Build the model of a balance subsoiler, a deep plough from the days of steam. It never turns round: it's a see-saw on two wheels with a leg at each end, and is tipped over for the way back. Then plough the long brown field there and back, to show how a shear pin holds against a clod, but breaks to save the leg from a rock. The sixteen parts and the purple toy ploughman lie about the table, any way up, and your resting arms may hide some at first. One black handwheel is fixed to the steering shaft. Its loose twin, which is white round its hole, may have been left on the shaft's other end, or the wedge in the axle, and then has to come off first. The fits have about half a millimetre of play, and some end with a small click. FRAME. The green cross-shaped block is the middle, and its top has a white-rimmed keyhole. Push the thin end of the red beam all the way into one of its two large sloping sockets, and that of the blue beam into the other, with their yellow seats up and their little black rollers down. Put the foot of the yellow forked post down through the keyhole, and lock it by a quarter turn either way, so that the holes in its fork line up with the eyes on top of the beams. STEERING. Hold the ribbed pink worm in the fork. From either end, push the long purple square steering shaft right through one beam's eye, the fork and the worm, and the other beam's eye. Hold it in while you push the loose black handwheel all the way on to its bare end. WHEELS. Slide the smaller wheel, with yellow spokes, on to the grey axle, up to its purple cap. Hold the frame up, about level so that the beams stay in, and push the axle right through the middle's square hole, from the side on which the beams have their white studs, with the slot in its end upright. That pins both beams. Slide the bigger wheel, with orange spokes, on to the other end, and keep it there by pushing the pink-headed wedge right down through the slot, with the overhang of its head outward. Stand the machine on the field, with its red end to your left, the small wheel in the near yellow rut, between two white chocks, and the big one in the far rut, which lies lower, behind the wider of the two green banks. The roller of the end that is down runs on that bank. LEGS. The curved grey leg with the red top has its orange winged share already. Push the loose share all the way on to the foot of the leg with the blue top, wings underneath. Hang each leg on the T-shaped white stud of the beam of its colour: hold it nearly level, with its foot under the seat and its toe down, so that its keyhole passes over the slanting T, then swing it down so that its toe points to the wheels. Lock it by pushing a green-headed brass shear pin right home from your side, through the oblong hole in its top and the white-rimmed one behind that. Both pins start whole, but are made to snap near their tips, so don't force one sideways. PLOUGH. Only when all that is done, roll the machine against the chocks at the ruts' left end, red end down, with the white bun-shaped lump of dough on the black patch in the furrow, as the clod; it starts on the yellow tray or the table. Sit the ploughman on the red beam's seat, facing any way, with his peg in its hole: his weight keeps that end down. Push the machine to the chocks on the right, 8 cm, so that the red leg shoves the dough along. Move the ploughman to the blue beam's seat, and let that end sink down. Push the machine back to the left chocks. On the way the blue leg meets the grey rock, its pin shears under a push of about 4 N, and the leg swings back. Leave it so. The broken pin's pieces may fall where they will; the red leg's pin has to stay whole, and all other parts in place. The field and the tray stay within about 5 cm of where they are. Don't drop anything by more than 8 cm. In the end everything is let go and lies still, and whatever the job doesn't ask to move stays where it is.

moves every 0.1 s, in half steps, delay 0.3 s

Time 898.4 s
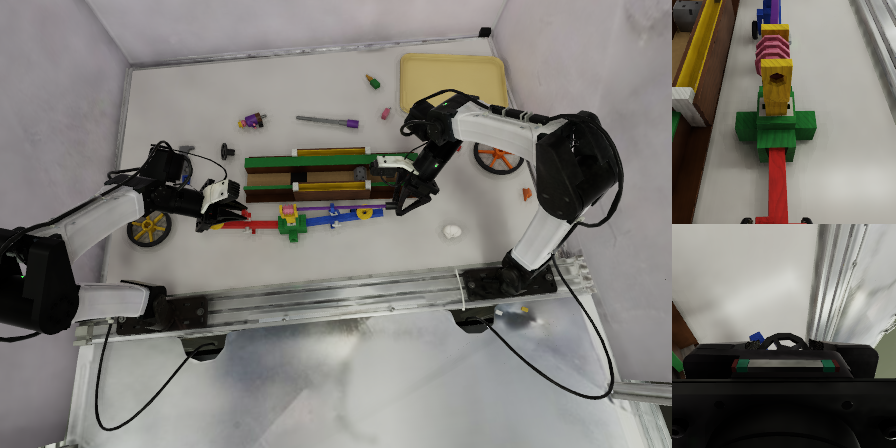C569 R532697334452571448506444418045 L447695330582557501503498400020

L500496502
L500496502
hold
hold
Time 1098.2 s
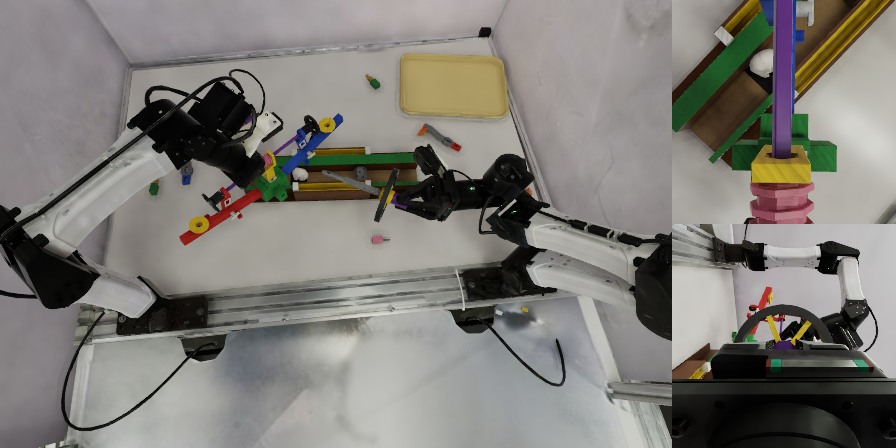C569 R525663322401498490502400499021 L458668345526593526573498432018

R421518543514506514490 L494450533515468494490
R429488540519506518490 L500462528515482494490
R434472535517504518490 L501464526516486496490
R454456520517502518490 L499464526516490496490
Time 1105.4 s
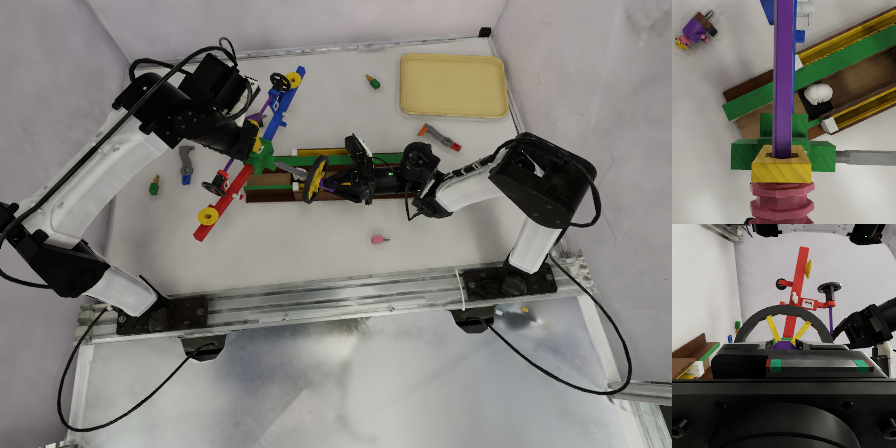C569 R490676337400499492501400500021 L454657353515591539591502460018

R488500502 L523500489494506489490
R492502499 L518502487495506491490
R496502497 L515504488495506493490
R497504494497498496490 L511506488495506495490
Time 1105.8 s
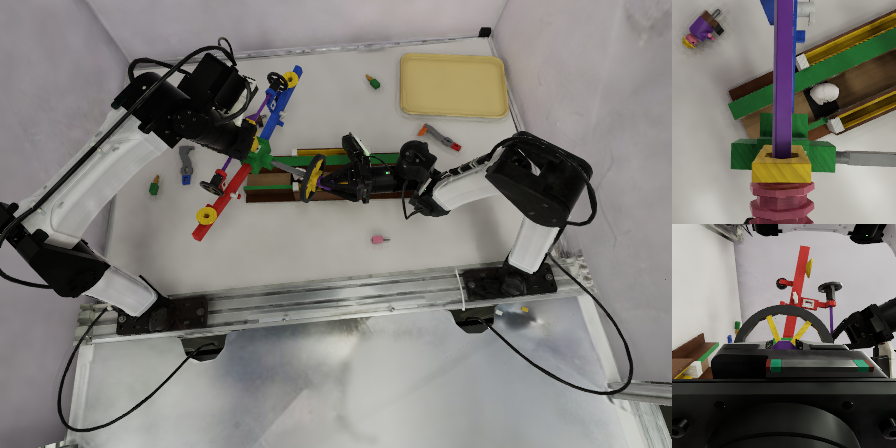C569 R488676338400499492501400500021 L453657353513591540592504461018

R499506492 L504508487496506497490
R501506492496498497490 L500510488494506499490
R497504496497500496490 L507506489496504497490
R494500501 L511500492497504494490
R493496505500502500490 L518496496499502492490
R491496507 L518494496499502490490
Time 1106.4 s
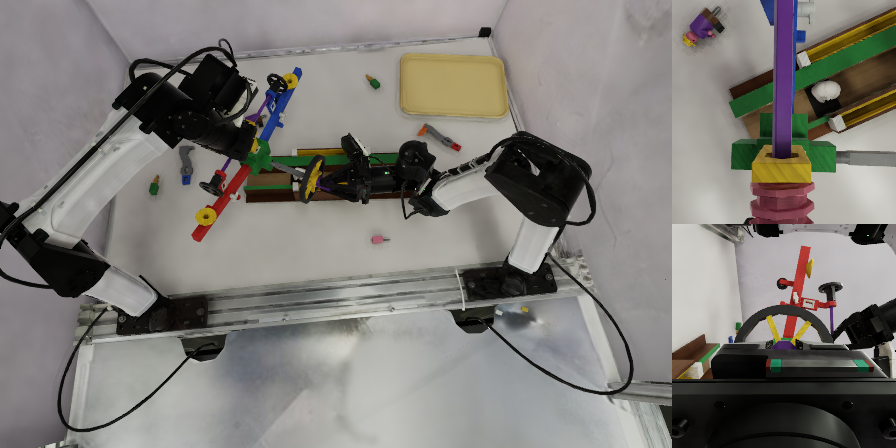C569 R488677338400499491501400500021 L453657353513591539592504460018

R491496507 L518496496499502492490
R491496507 L518496496499502492490
R491496505 L518496496499504492490
R493496505 L520496495499504490490
R493496505 L520496495499504490490
R493496505 L520496495499504490490
R493496505 L520496495499504490490
R493496505 L520496495499504490490
R503492506500504498490 L520496495499504490490
R509490507 L520496495499504490490
R515488508499506496490 L520496495499504490490
R521488507499506496490 L520496495499504490490
R521488507499506496490 L520496495499504492490
R520490501499506496490 L518496496499504492490
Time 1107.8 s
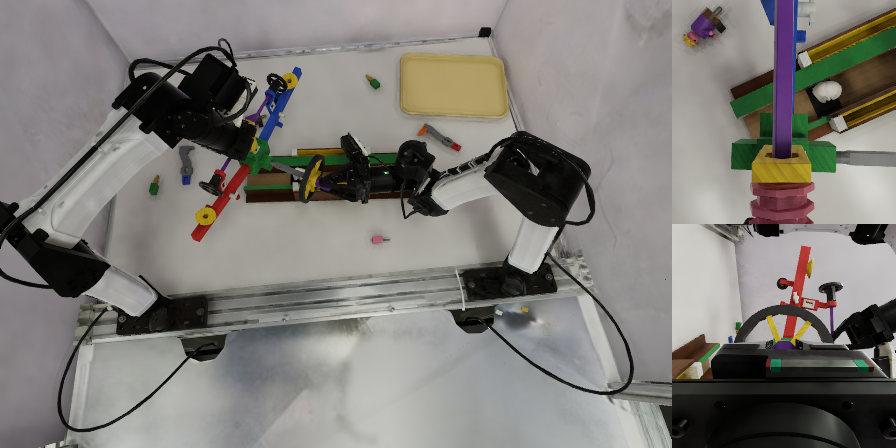C569 R488677338400499491501400500021 L452657353513591539592504461018

R518490498499504496490 L516496496499502492490
R517492492499502494490 L514496496499502494490
R515492494 L512496498
R514494496 L512496498
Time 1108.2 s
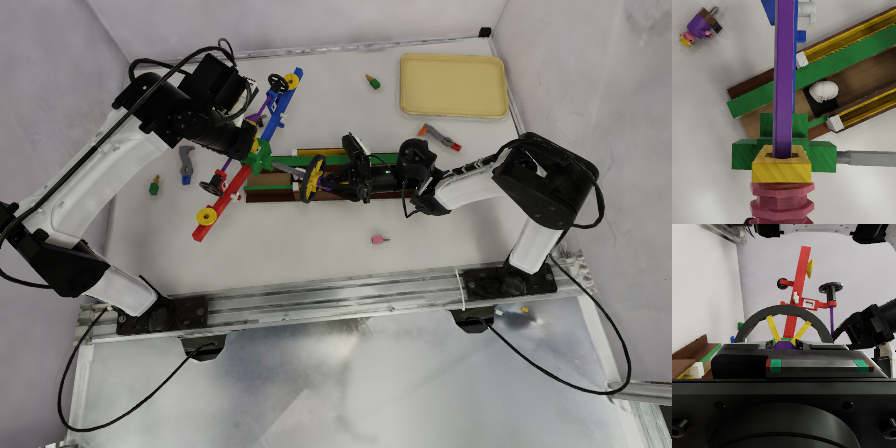C569 R489676337400501492499400501021 L453657353514591539592503460018

R512496496 L510494499
R510496499 L510494499
R510496499 L510496499
R510496499 L510494499
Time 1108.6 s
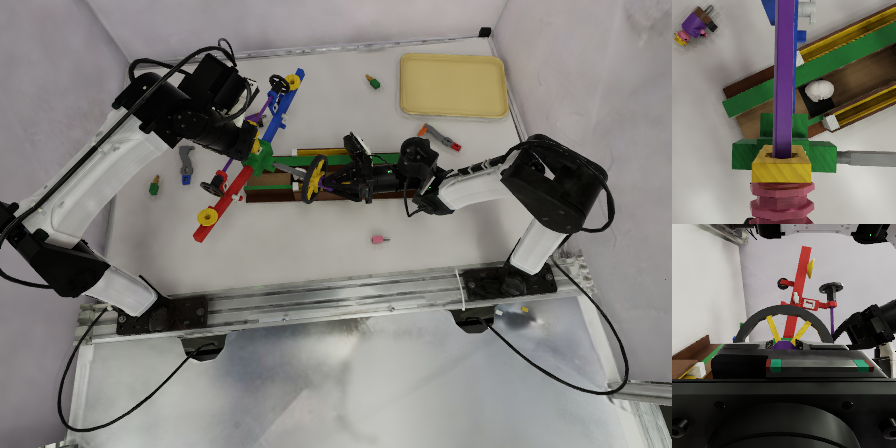C569 R490675337400503492497400501021 L453657353515591538592502460018

R510496499 L510494499
R510496499 L510496499
R510496499 L508496499501502494490
R510496499 L506496499501502492490
R510496499 L506496499501502490490
R510496499 L504496499502500488490
R510496499 L502496500502500486490
R510494497 L502492500502500486490
R510492499 L502488500502500488490
R510492499 L504488499503500490490
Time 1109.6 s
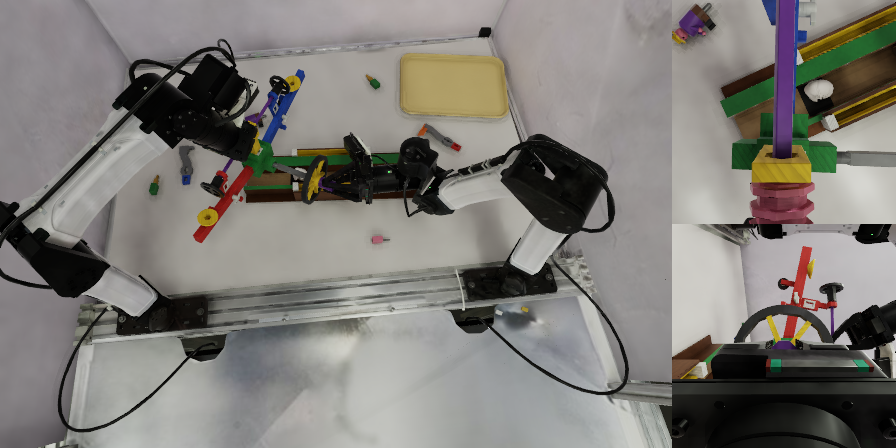C569 R490676337400504492496400502021 L453658353516591537592500460018

R510492499 L504488499503502492490
R510492497 L504488497503502492490
R510492497 L504488497503502492490
R510492497 L504488497503502492490
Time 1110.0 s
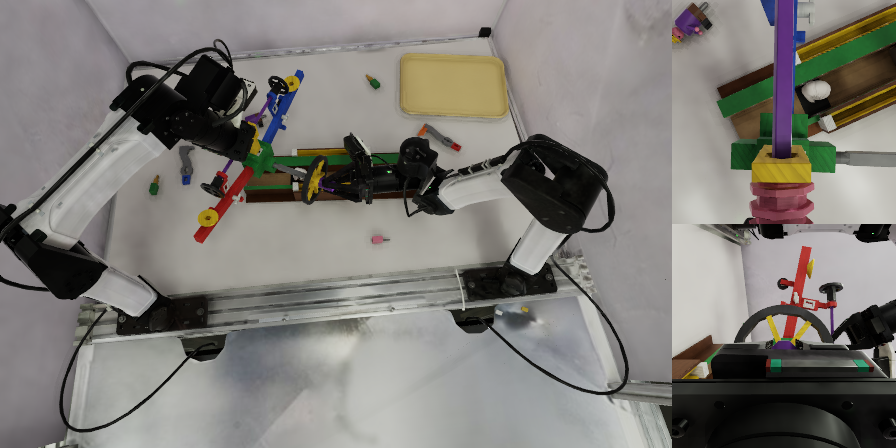C569 R490676337400504492496400502021 L453659353518591537592498461018

R510492499 L504488497505502491490
R510492499 L504488497503502492490
R506488501503504504490 L506488497503500490490
R501486504503506504490 L508488497500500488490
R497484508503506506490 L510488497500500484490
R493482511503508506490 L512488496500500482490
R493482511503508506490 L517486492498500482490
R493482511503506506490 L522486485497502480490
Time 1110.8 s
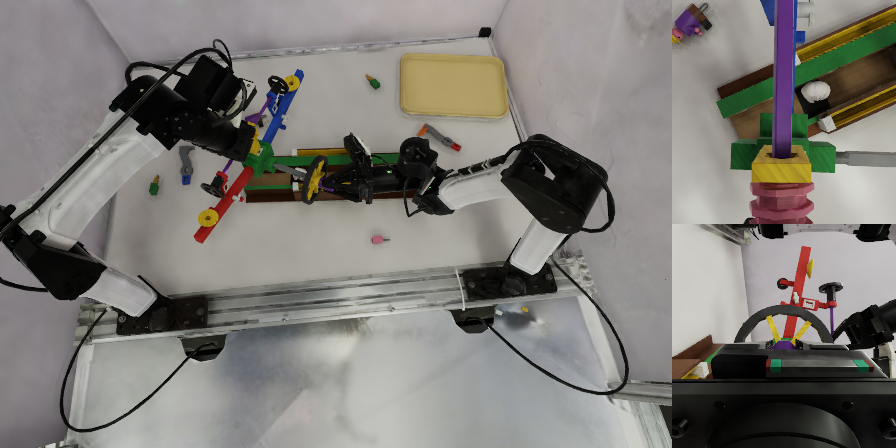C569 R490676337400504492496400502021 L453659353518591537592498461018

R493480511503506506490 L528486482495502480490
R493480511503506506490 L530486480495504478490
R494480513503506506490 L534484481497506478490
R494480513503508506490 L540482485497508476490
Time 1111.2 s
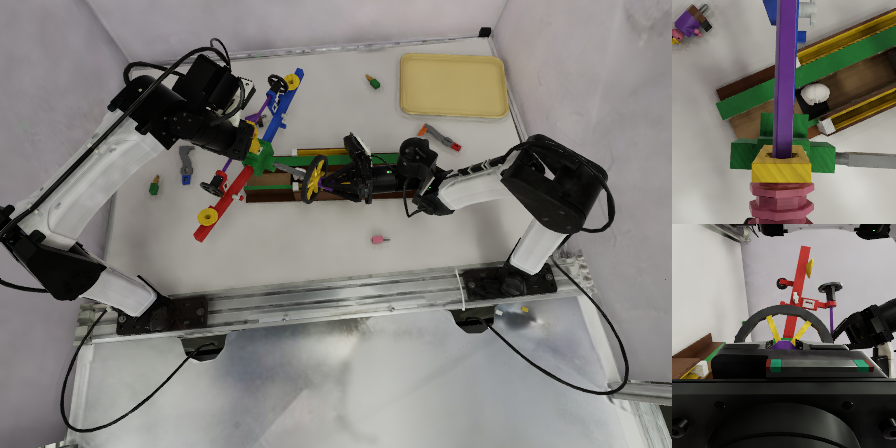C569 R489676337400504493496400502021 L453659353519591538592497462018

R492480515503508506490 L545478486497510476490
R492480515503508506490 L547478486497510476490
R492478515503508506490 L540480485498514482490
R492478515503508506490 L534482483498518486490
R498482512503506506490 L534482483498516484490
R501484510503506504490 L534482483498514482490
R505488507 L534482483497512480490
R507488507503504504490 L534482483497512480490
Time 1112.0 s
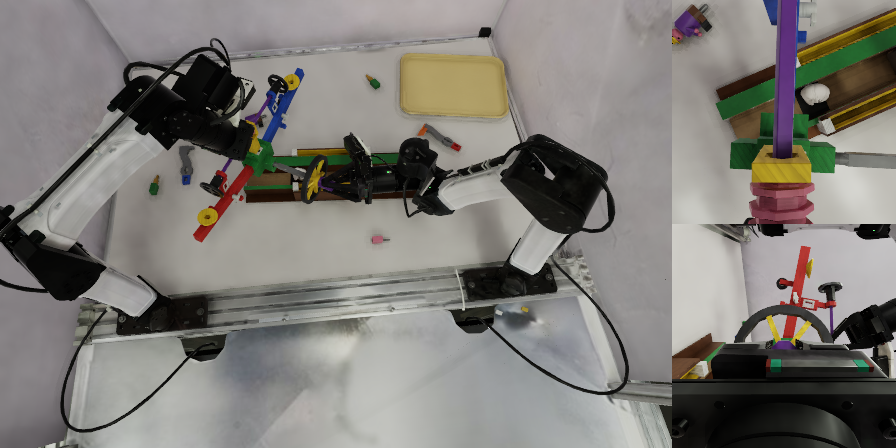C569 R489676337400504493496400502021 L453659353519591538592497461018

R507488507 L530484484497508478490
R507488507 L528484484495506474490
R507488505 L530484484495506476490
R507488505 L532484486493506479490
R507488507 L534484483496508482490
R507488507 L536482483498508486490
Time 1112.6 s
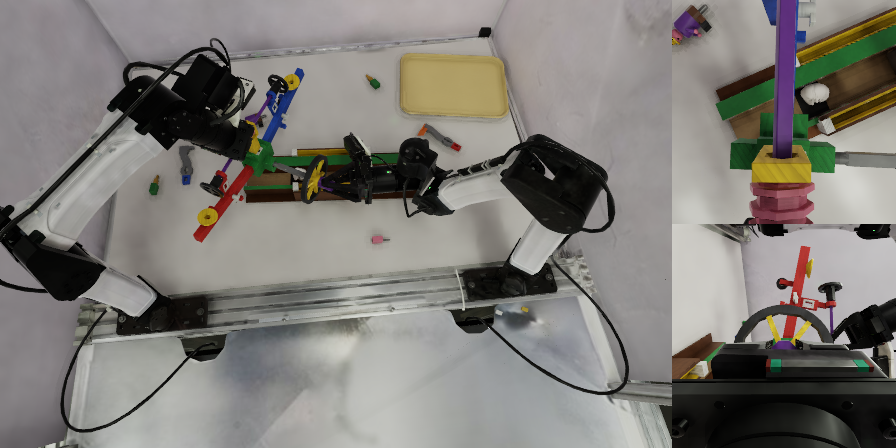C569 R489676337400504493496400502021 L453659353520591537592496461018

R508488501500502502490 L532484484499508490490
R509488495500500502490 L528484486501508492490
R511490488498498502490 L525484489501508496490
R510490487 L523484489502506498490
R511490490 L519486491503506496490
R509492495 L511488494503504496490
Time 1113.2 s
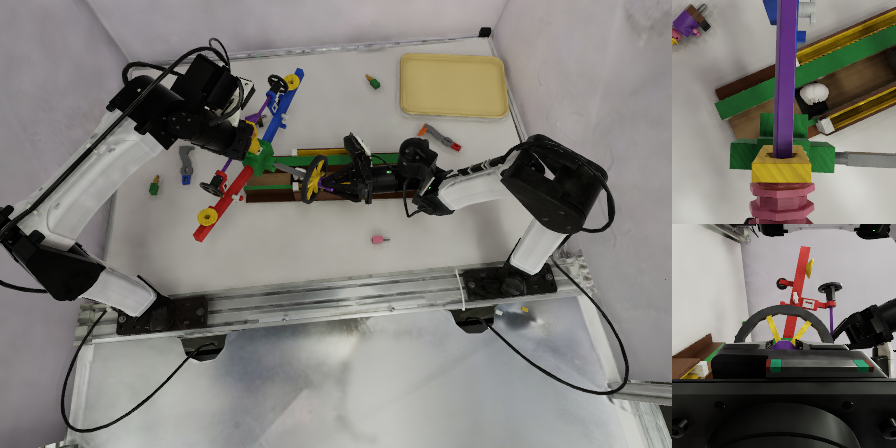C569 R489676337400504493496400502021 L453659353520591537592496461018

R508494499500500502490 L506490497503502496490
R508494501 L504490499
R508494499 L504490497
R508494499 L504490497
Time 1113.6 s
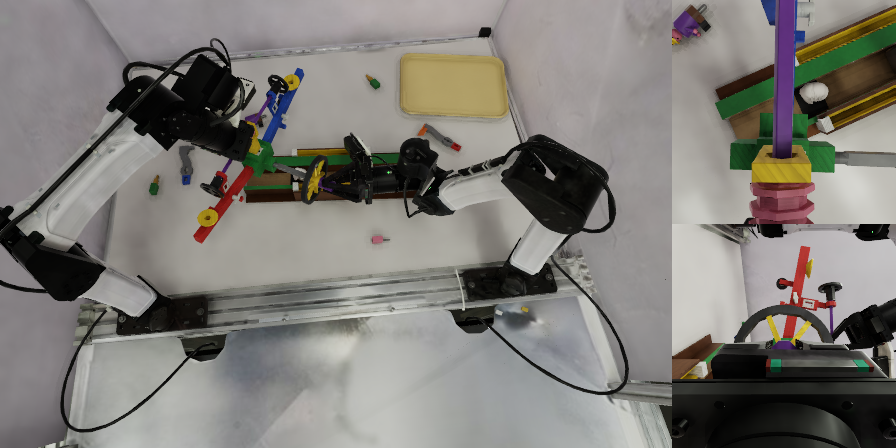C569 R490675337400504492496400502021 L453658353519591538592497461018

R508494499 L504490497
R508494499 L504490497
R508494499 L504490497
R508494499 L504492497
R506494499 L504492497
R506494499 L504492499
R506496499 L504494499
R504498499 L504498501
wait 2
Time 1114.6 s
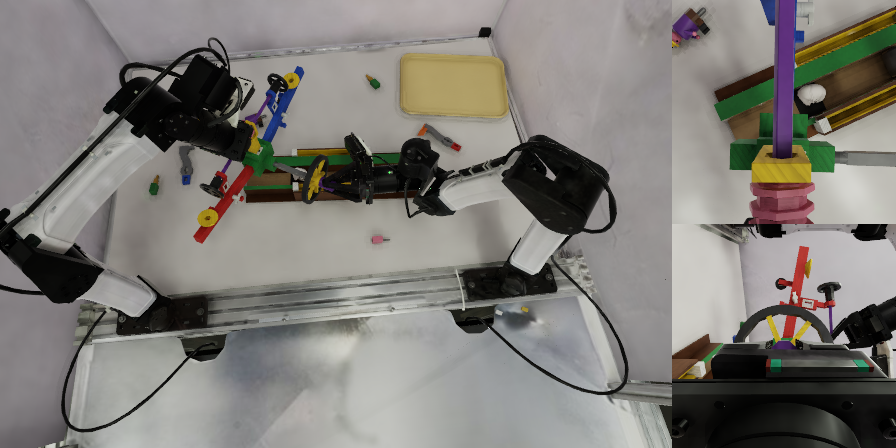C569 R490675337400503492497400501021 L453657353521590538592496460018

R498506500498500502490
R496512501499498504490
R494516501497498506490
R492520503497498508490
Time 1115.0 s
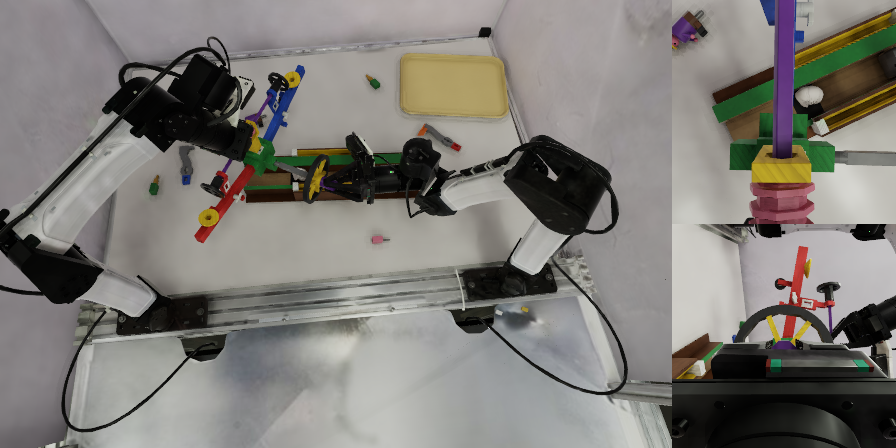C569 R490675337400503493497400501021 L454657353522590539591495460018

R492518501499498506490
R494514501
R494512499
R494512499
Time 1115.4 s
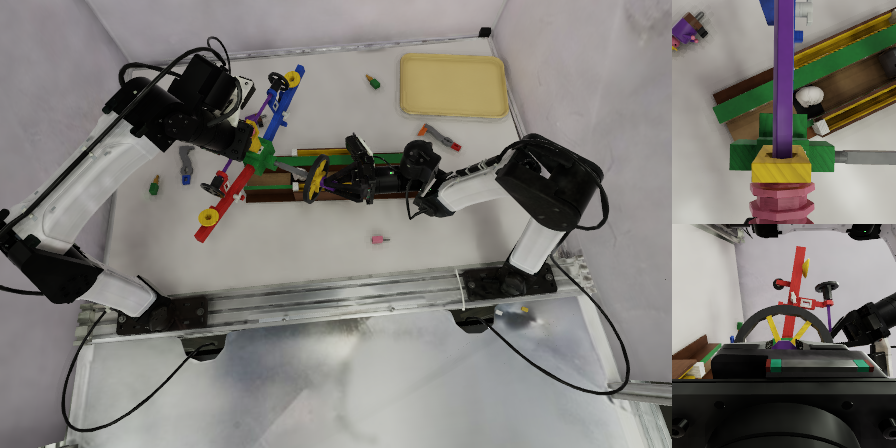C569 R490676337400499492501400502021 L453657353521590539591496459018

R494512499
R494512499
R494512499
R494512499
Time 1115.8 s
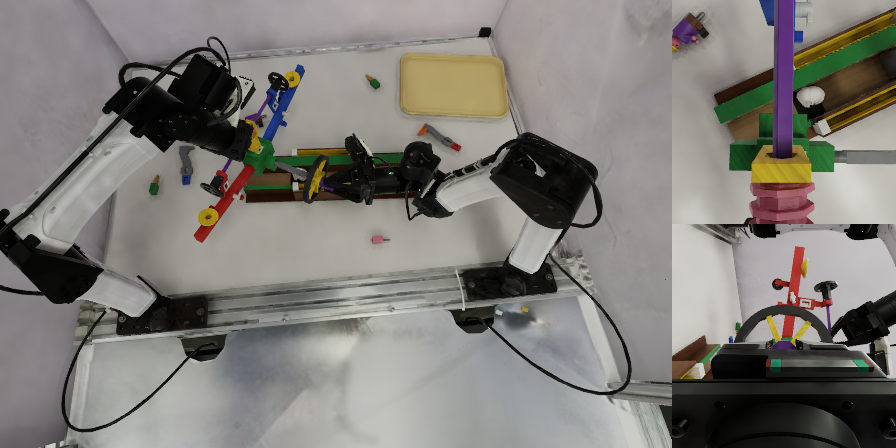C569 R490676337400499492501400503021 L453657353521590539591496459018

R492506501504500497490 L506498497497498496490
R490502501508500497490 L512498496499500494490
R488498502512502498490 L518496496499500492490
R486494504516502498490 L524494495499502490490
R484490504520502495490 L529492494498502488490
R483484506520504497490 L535490493498504486490
R481482507520504497490 L535488493498504484490
R481484509520504497490 L530492496498502486490
R481484509524504497490 L522494497499502490490
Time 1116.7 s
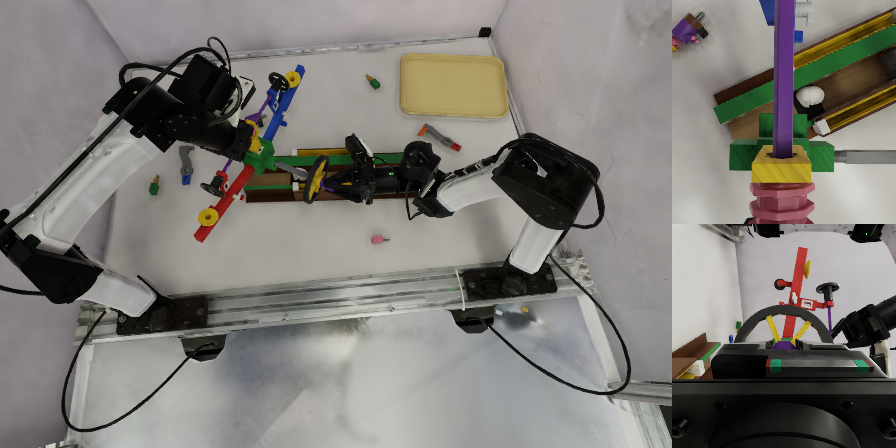C569 R490676337400501492500400498020 L454657353521590539591496459018

R481484509526504495490 L518496496497500492490
R481484509526504495490 L512498496497500492490
R481484507526504495490 L508500497497500494490
R481486511533504492490 L508500497
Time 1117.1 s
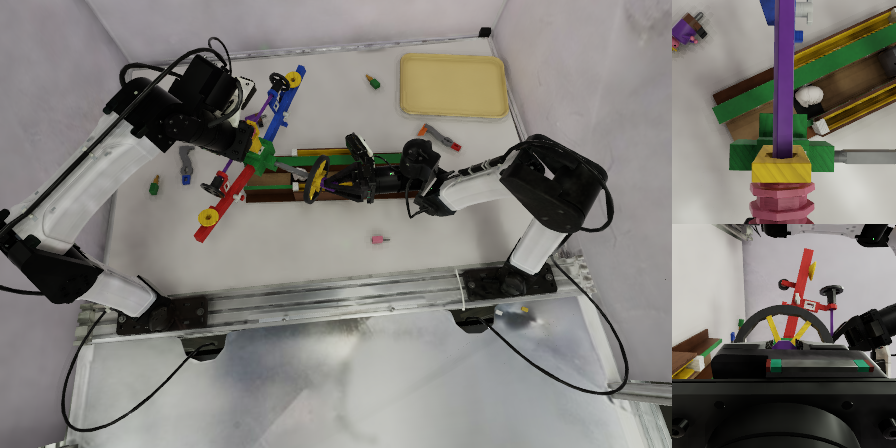C569 R491676337400503492497400494020 L454657353521590539591496459018

R483486512539504489490 L508500497497500494490
R485492510529504492490 L508500497497500494490
R487498510516504496490 L508500497497500494490
R487504508504502501490 L507500495495500495490
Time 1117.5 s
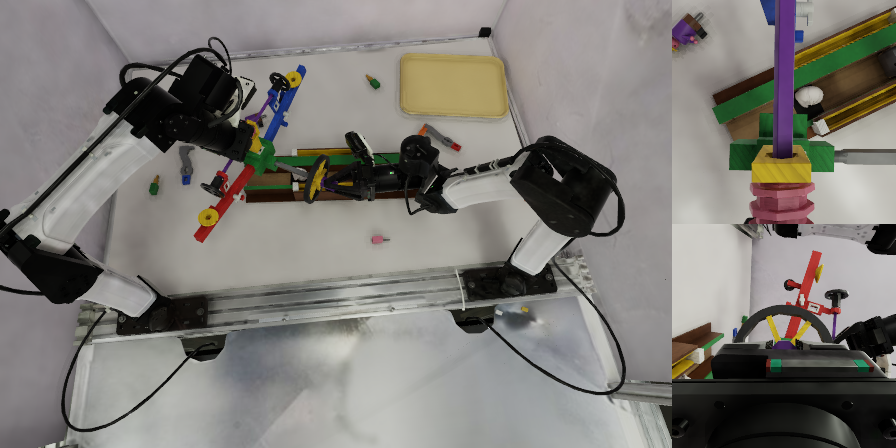C569 R491676337401508492493401485020 L454657353521590539591496459018

R489508506496502503490 L505502495496500497490
R491514505492502503490 L505502495496500497490
R491514505492502503490 L505500495496500497490
R493512505483502508490 L507502495495500495490
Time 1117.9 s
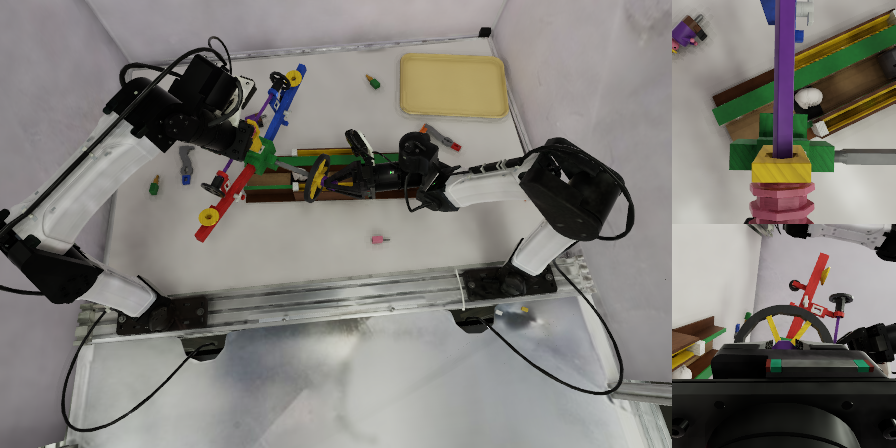C569 R491676338401511493491402480021 L454657353522589539591496459018

R493510505475502511490 L507502495495500495490
R490510501468502514490 L507500495495500495490
R486508500462502517490 L507500495495500495490
R490508497460502517490 L496502499
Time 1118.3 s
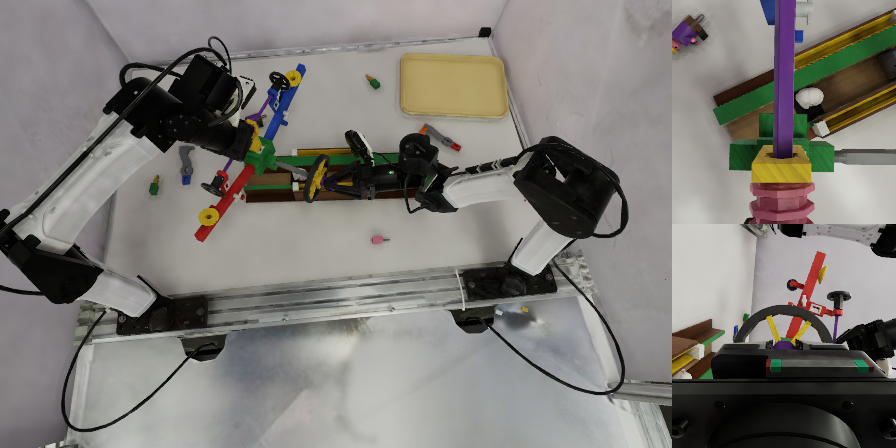C569 R490676338401508493493401485021 L454657353521589539591496459018

R492508497458502518490 L494502499
R490502499462502517490 L494502499
R490496501466502517490 L496502501
R491492505472504514490
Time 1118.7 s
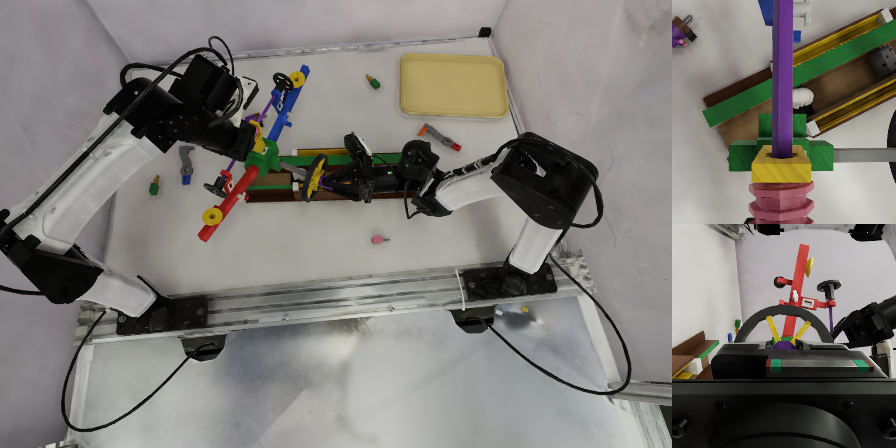C569 R489676338400497493503400503021 L456657352524589538590493457018

R493486509487504508490 L499498504
R496482515502504502490 L501498506
R498480516510506501490 L501498506
R498482516520506495490 L501498506
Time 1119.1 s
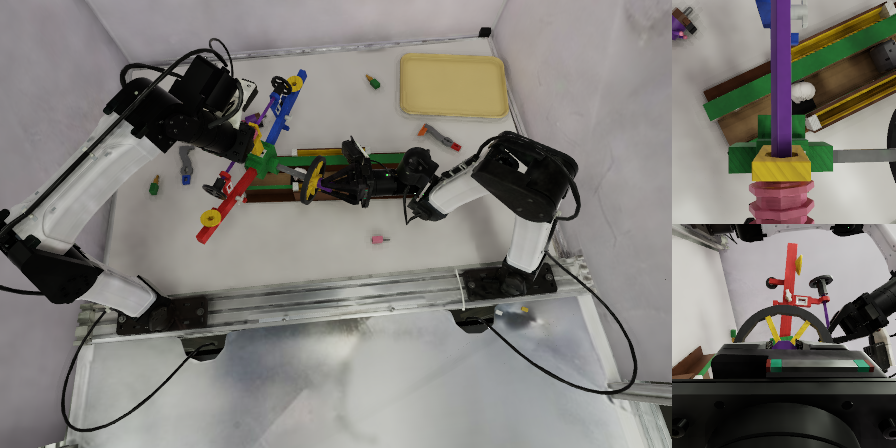C569 R489676337401492492507401512020 L455657351523590537591493458018

R496482513527504492490 L501498506
R495490509525504493490 L497498506
R495498507521502493490 L492500503501498504490
R494504503517500494490 L488502502
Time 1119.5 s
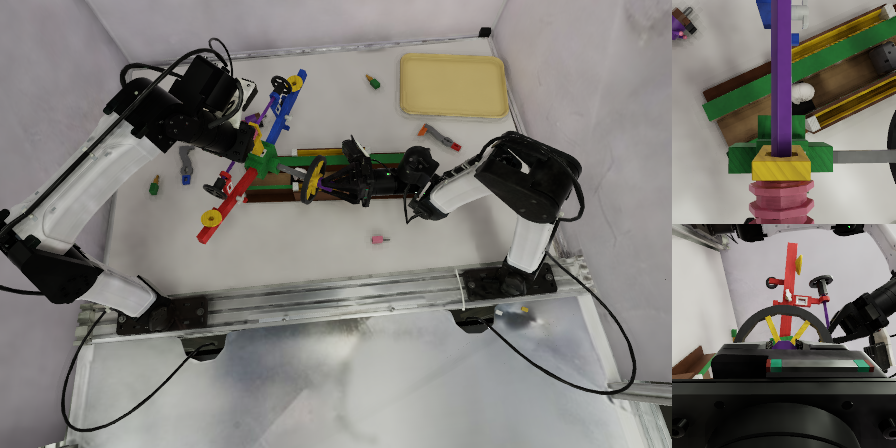C569 R489675337401494492505401510020 L455657352524590537591493459018

R494510501515500492490 L486502504501498506490
R496514499513500492490 L484504504501496508490
R496516497511498492490 L484504504501496508490
R496514499507498493490 L482504504501496508490
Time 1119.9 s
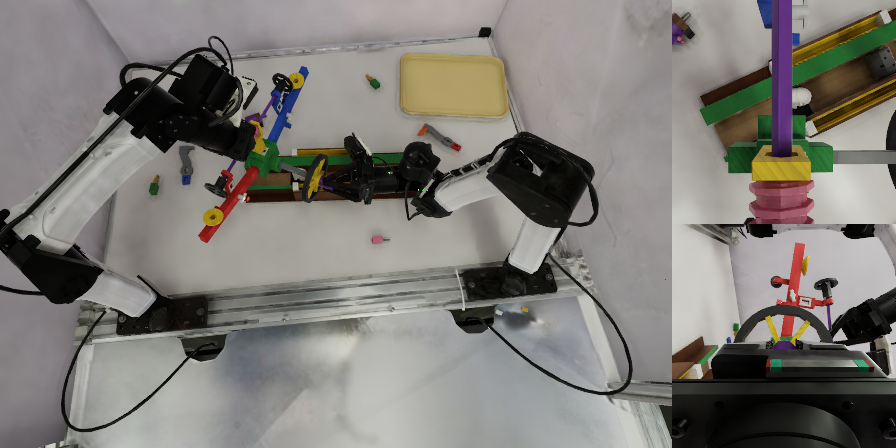C569 R490675337400498492502400503020 L456657352525589538591492459018

R496514499505498493490 L482504504501496508490
R496514499505498493490 L482504504501496508490
R496514499505500493490 L482504504501496508490
R494514499505500493490 L482504504501496508490
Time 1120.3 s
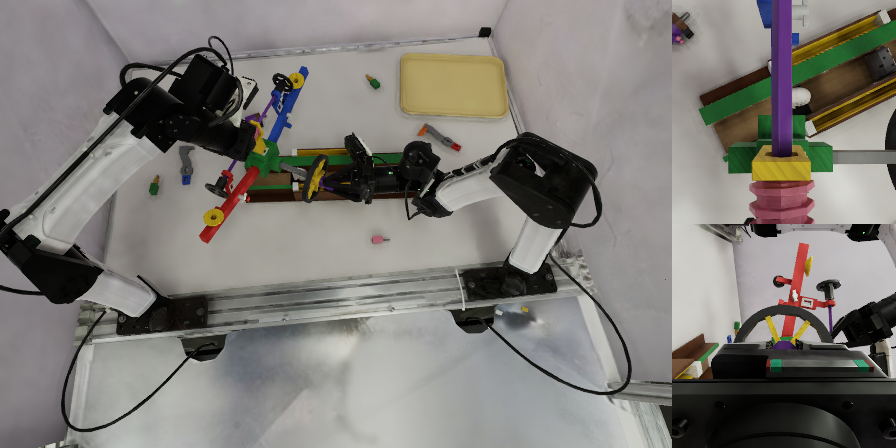C569 R490675337400499492501400500020 L456657352525589537591491459018

R494514499503500494490 L482504504501496508490
R496514499 L484504504501496508490
R496514499 L486504502501498508490
R497512496 L488504502501498508490
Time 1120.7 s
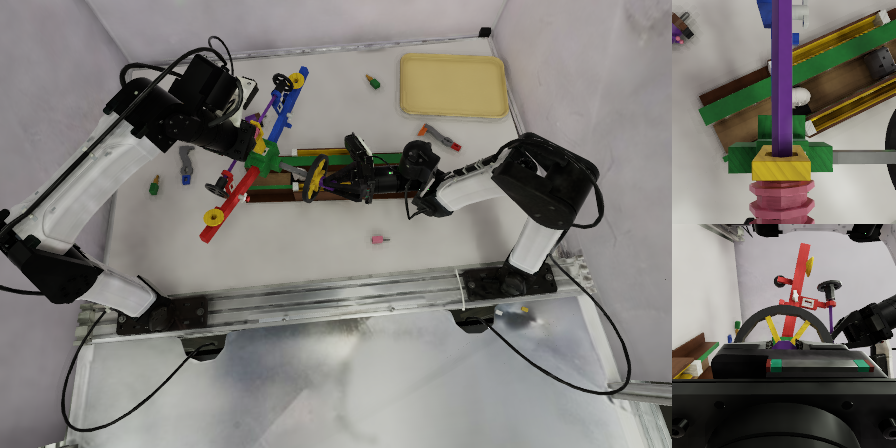C569 R490676337400499492501400499020 L456657352525589537591492459018

R497512496 L488504502501498506490
R499510496 L488502502501498506490
R500510498 L490502501501498506490
R500510498 L490502501501498506490
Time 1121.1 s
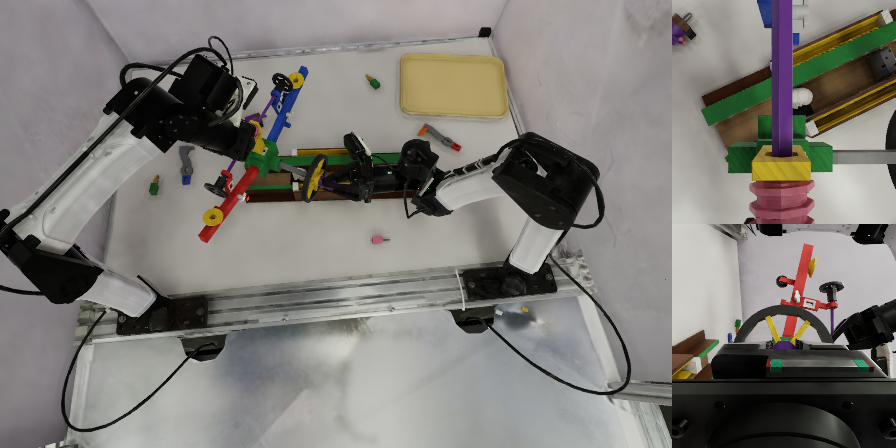C569 R489676338400500492500400496020 L456657352525589538591492459018

R500510498 L492502501
R502508500 L492502501
R502508500 L494500501
R502508500 L492500503
R502508500 L492500503
R502508500 L492500503
R502508500 L494500503
R502508500 L494500501
R502506500 L494500501
R502506500 L494498501
R502506500
R502504500
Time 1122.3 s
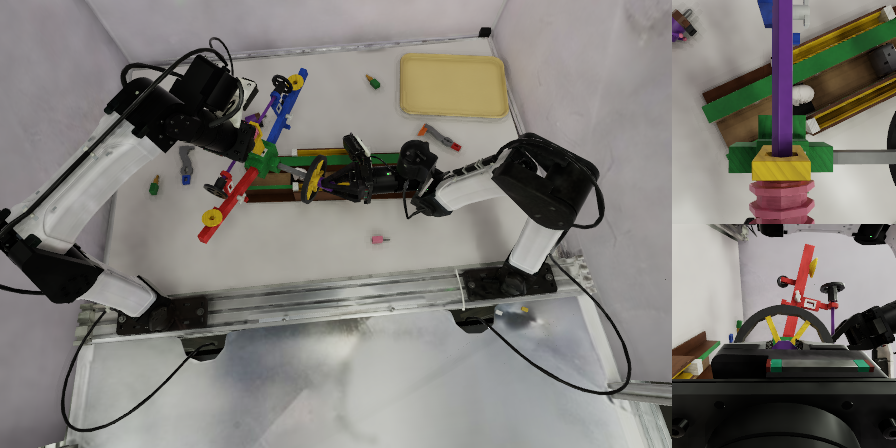C569 R489676337400501492499400497020 L455657352524590537591493459018

R502504500
R502504502
R502504502
R498508500496502501490
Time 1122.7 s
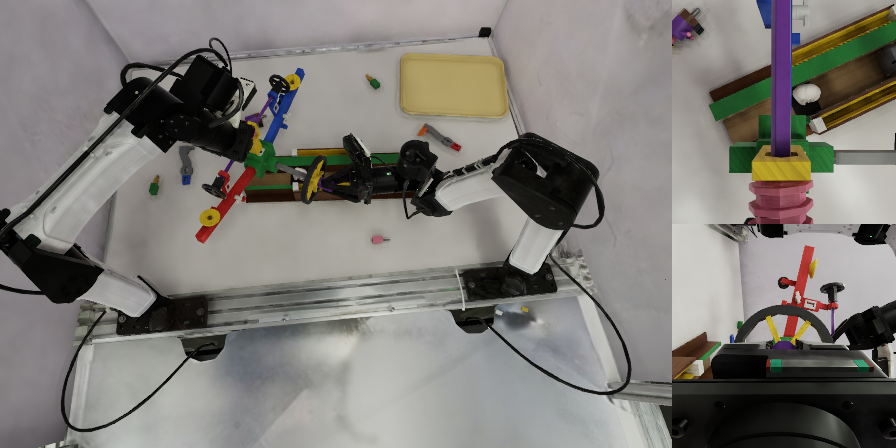C569 R489676337400501492499400497020 L454657352522590538591495460018

R494510499492502501490
R492508499490502501490
R492506501490504501490
R490508503492504497490 L506498503
R489512506491504495490 L506496503
R489512506493504493490 L506496503
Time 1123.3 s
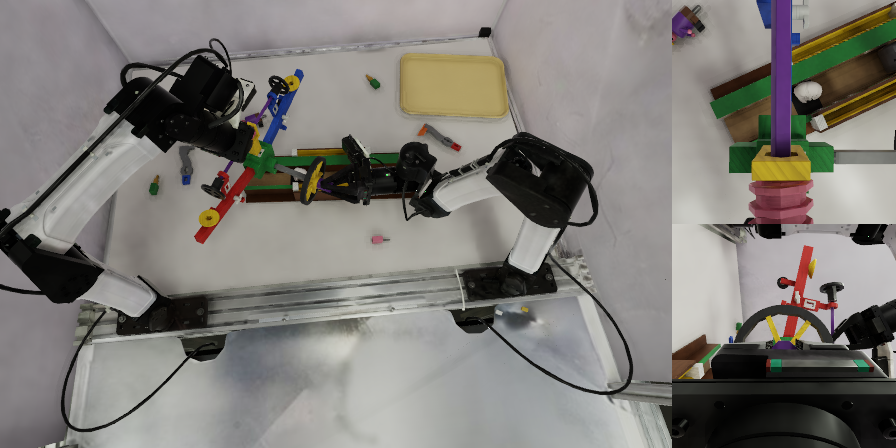C569 R489677337400499491501400499020 L454658352521590537591495460018

R487512508493502493490 L506496503
R483512510493502493490 L506496503
R483504510497502496490 L506496503
R485498510500500498490 L508496501
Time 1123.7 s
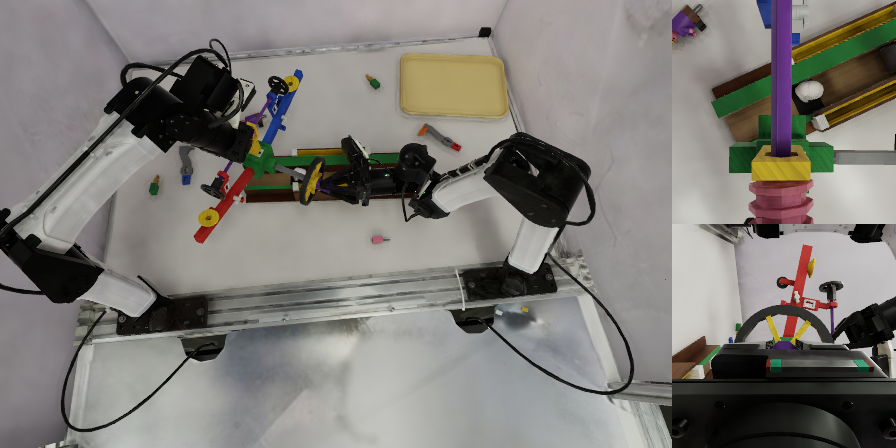C569 R488677337400499492501400500020 L454658352521590537592496460018

R489492510502500498490 L508498501
R491492509 L510498501
R491492509 L510498501
R493492507 L510498499
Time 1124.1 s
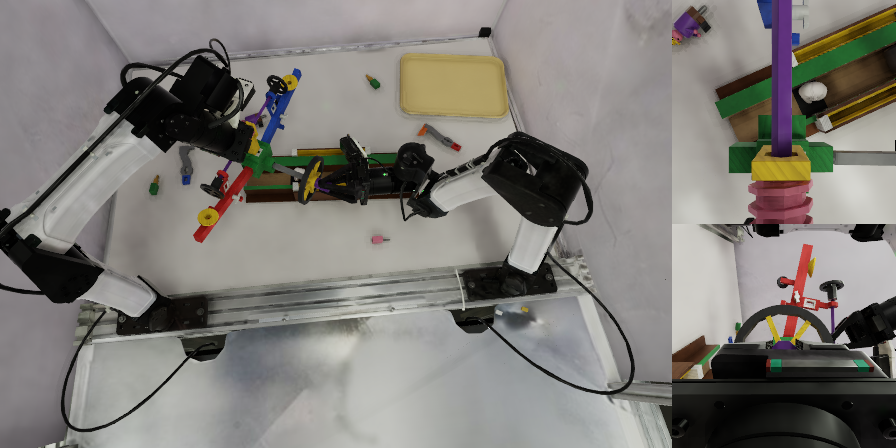C569 R487677337400499492501400500020 L453658352519590538592497460018

R493494507 L508498501
R493494507 L510498501
R493492507 L508498501
R493494507 L510498501
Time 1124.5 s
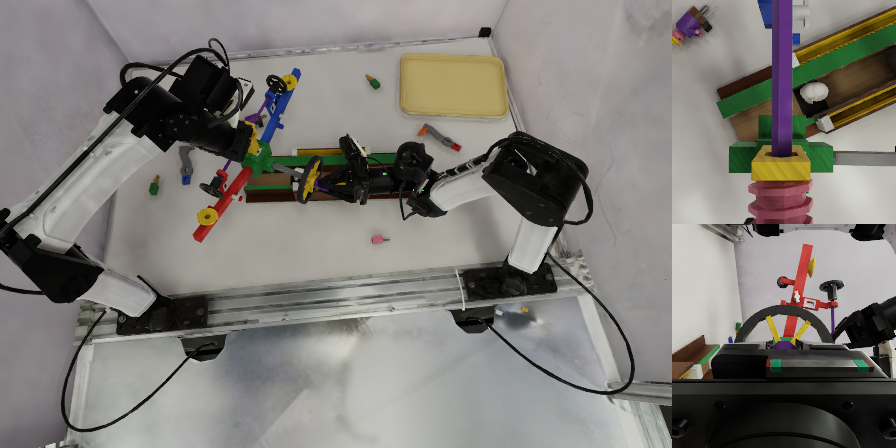C569 R487677337400499492501400501020 L453658352519590538592497461018

R497494504 L510498499
R500496502 L510498499
R502496502 L506498499
L506498499
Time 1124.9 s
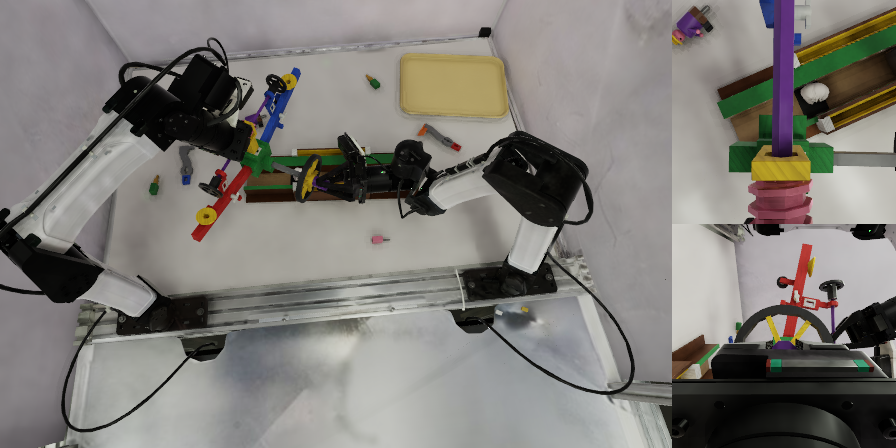C569 R486676338400500492500400501020 L453658352520590538592496461018

L506498499
L506500499
L504500499
L504500499
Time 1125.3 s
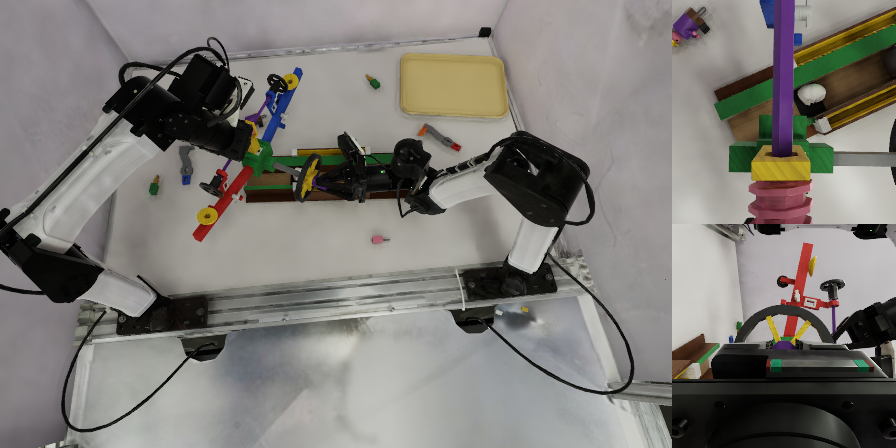C569 R486676338400500492500400500020 L453657353521590538592496461018

R500492500503500504490 L504500497
R502486500 L504500497
R502482500 L504500497
R502478500 L504500497
R498484498
R494492497500500502490 L501502496
R490496497 L494502499
R488494500 L484504502501496506490
R484494500 L482504502501496506490
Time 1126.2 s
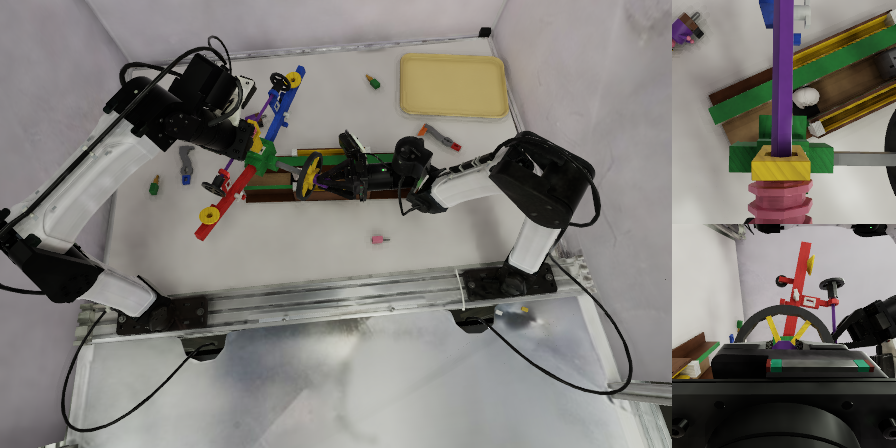C569 R487675339400501492499400501020 L455657352523589538591494459018

R478494501 L482504502499496506490
R476496501 L482504502499496506490
R480496499 L482504500499496506490
R480498499 L486504498499496506490
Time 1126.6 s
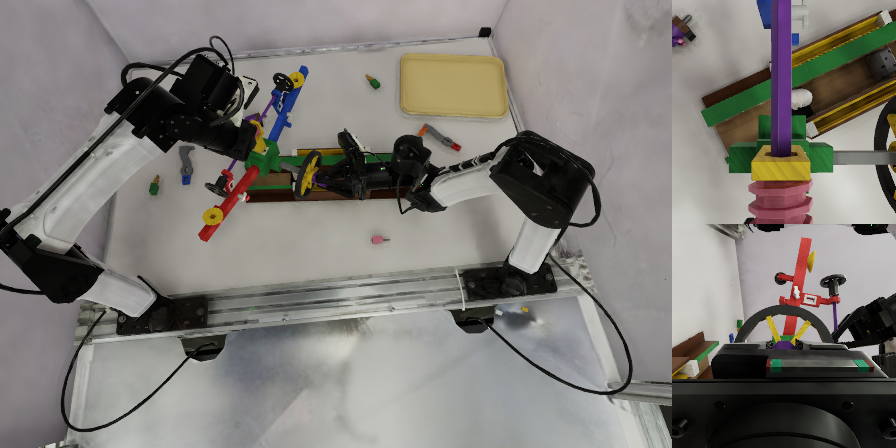C569 R486675339400502493498400501020 L456657352525589538591493458018

R478498499 L486504498499498506490
R480498499 L488504498499498506490
R482498498 L489504495
R484498500 L492504497
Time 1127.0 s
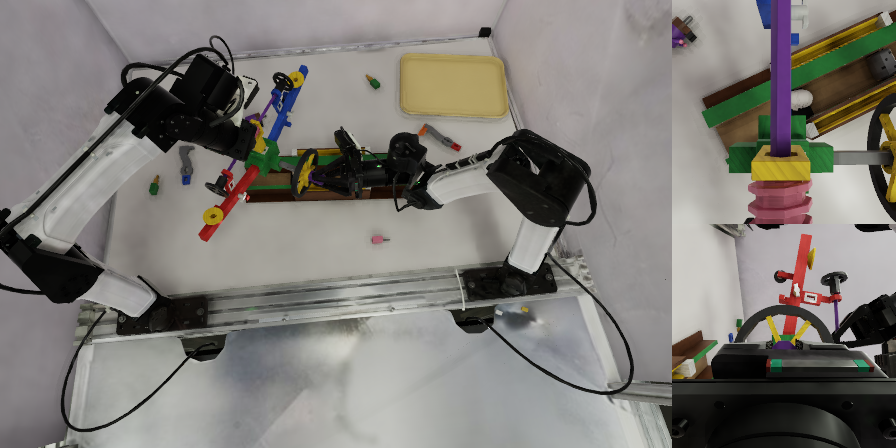C569 R484675341400502492498400501020 L456657353524589539591493459018

R486496500 L494504497
R488496500 L494504497
R490496497 L496504497
R492496497503500506490 L496502497
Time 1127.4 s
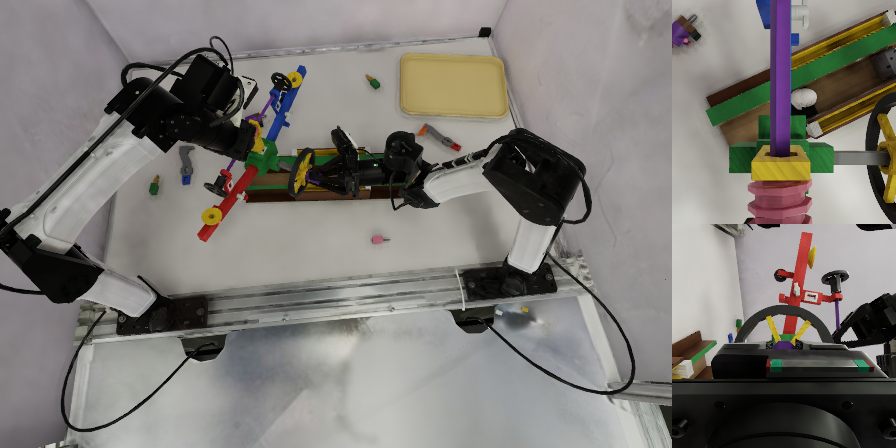C569 R482675341400502492498400501020 L455657353523589539591494459018

R492496497503500506490 L497502496
R494496497503500506490 L497502496
R496494499
R498492502
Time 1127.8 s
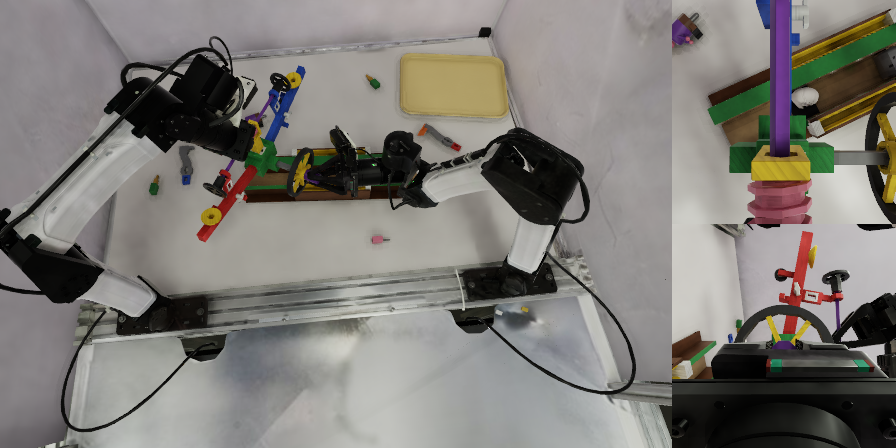C569 R482675341400502492498400501020 L455657352522590538591495459018

R498490502
R498490502
R500490502
R500492502
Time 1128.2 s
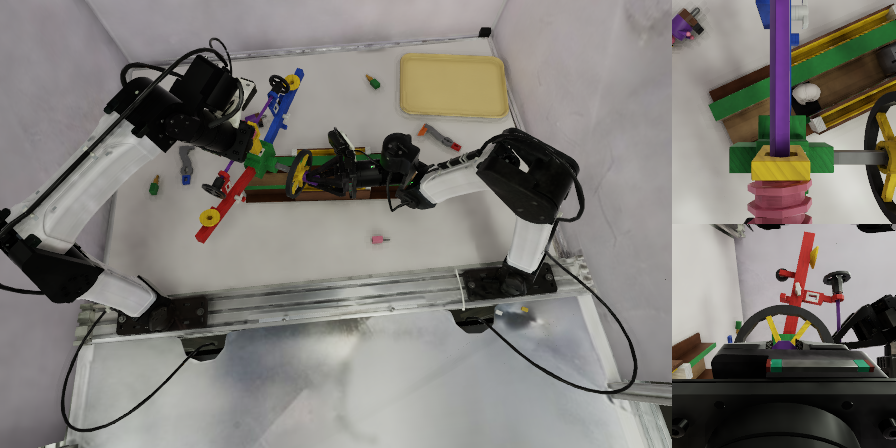C569 R481676341400501491499400501020 L454657352522590538591495459018

R500492502
R500492502
R500492502
R500492502
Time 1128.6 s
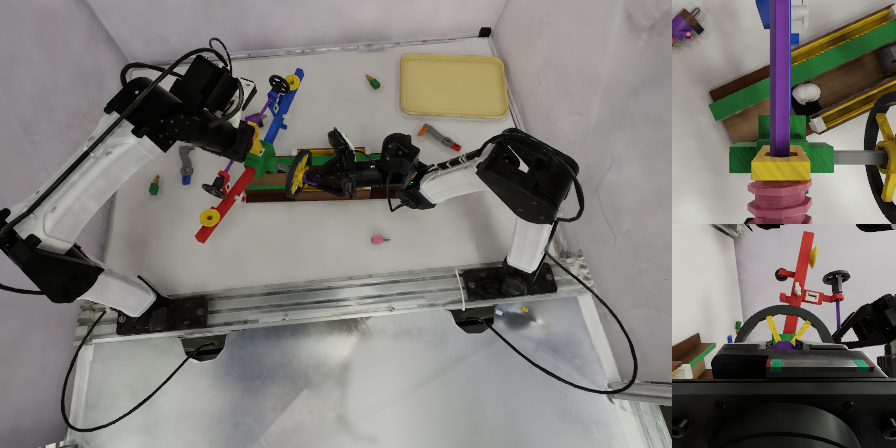C569 R481676341400501491499400502020 L454657352522590538591495459018

R500492500
R500492500
R500494500
R500494500
R500494500
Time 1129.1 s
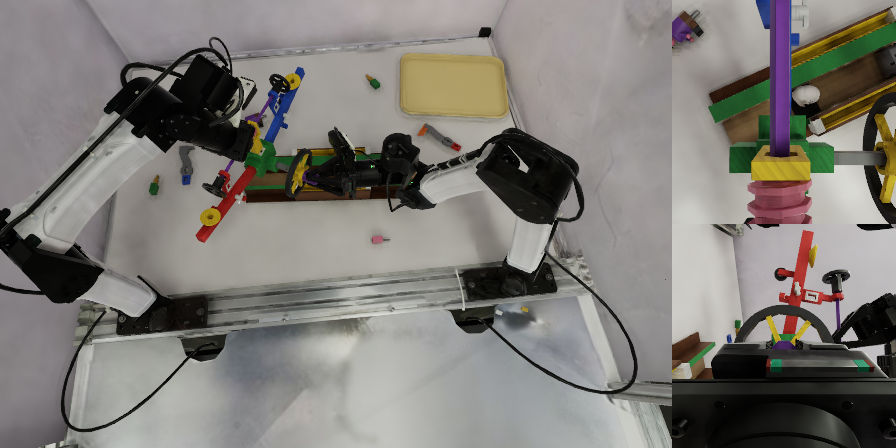C569 R481676341400501492499400501020 L454657352522590538591495459018

R500496500
R500496500
R500496500
R500496500
R496496501
R492496501
R488496504
R485496506
R483496506 L500504500
R483496506 L500504498
R480496505 L500504498
R482498504 L498506498
